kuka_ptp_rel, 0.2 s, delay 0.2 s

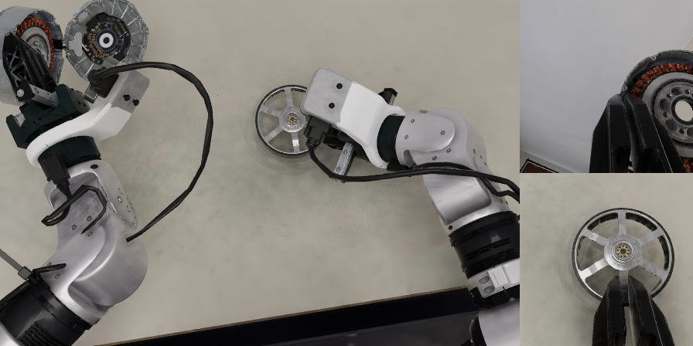R joints -49 -24 17 37 -5 17 51, 423 -75 47, 52 60 -60, 84 -48 25, 7. L joints -51 40 -45 -4 2 67 35, 442 207 220, 91 37 21, 30 -23 -92, 3. Camera 70 30 692, 43 -5 -90, -11 -99 0

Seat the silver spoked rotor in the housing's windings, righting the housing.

R: GRIP(0.0)
L: PTP_REL {A1 0.81, A2 1.19, A3 -4.19, A4 0.94, A5 4.13, A6 0.31, A7 3.42}
L: GRIP(0.0)
